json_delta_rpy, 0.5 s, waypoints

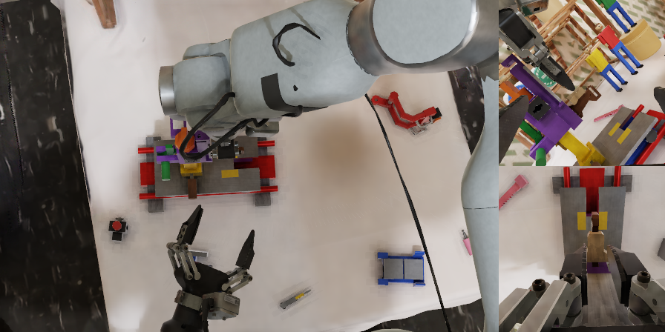R 433 -16 172, 1 0 -100, -98 18 -2, 21. L 325 9 168, 82 -57 4, -41 -64 -65, 100. Camera 107 33 1359, 23 -6 -97, -25 -97 0

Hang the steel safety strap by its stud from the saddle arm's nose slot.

{"right": {"position": {"x": 0.9, "y": -1.2, "z": 26.4}, "rotation": {"roll": -0.1, "pitch": -0.1, "yaw": -0.1}, "grip": 0.19}, "left": {"position": {"x": 0.1, "y": 0.0, "z": 0.0}}}
